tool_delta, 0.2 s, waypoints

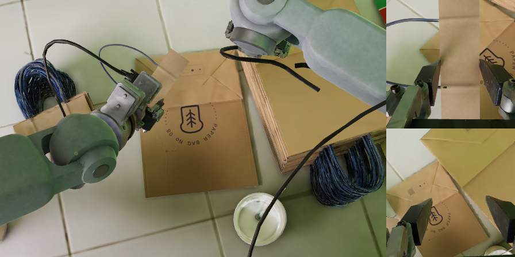R 113 923 412, 7 97 24, 93 2 -37, 64. L -80 1021 354, 26 79 55, 81 14 -57, 44. Camera 1194, 0 96 27, 100 0 0

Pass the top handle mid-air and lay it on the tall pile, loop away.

R484450510498495508499 L542546510505506487495
